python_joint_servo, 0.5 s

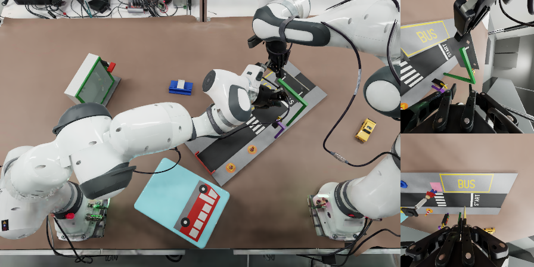R joints 19 27 9 -92 -9 90 -10, 489 -303 197, -40 -31 -86, 65 -76 -3, 4. L joints -82 44 18 -80 -93 161 -1, 337 -286 238, 11 -81 -57, 8 -57 82, 34. Camera -80 21 1045, 34 1 -94, 0 -100 -1
right.servo_j([0.327, 0.476, 0.163, -1.606, -0.149, 1.579, -0.169])
right.gripper.move(0.004)
left.servo_j([-1.432, 0.769, 0.307, -1.397, -1.619, 2.816, -0.013])
left.gripper.move(0.034)

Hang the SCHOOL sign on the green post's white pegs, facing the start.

right.servo_j([0.328, 0.439, 0.160, -1.657, -0.154, 1.592, -0.134])
right.gripper.move(0.000)
left.servo_j([-1.450, 0.811, 0.324, -1.348, -1.601, 2.840, -0.075])
